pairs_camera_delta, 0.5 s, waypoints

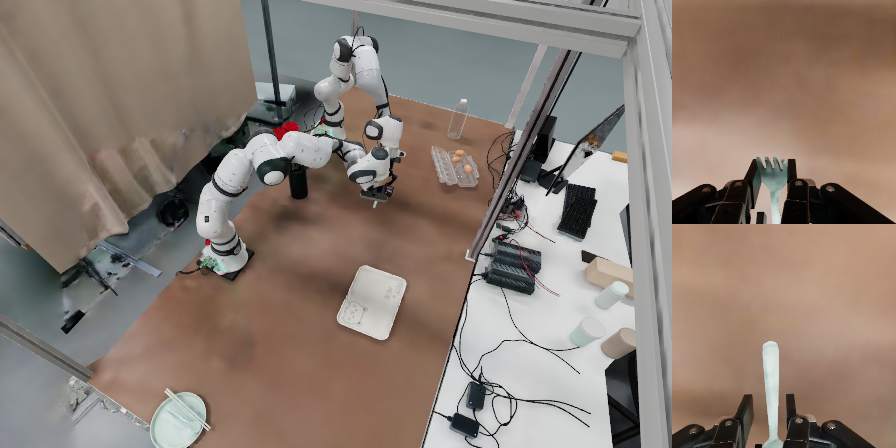R 198 -122 1711, 7 44 89, -95 -23 19, 31. L 219 -168 1762, -14 89 43, 95 24 -20, 25. Camera 1378, 0 -65 -76

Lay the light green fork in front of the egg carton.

R: position x=+1 y=+1 z=+0 rotation rx=+0.0 ry=+0.4 rz=-0.3 grip=+4 | L: position x=+2 y=-1 z=-1 rotation rx=-0.2 ry=-0.2 rz=-0.4 grip=-25
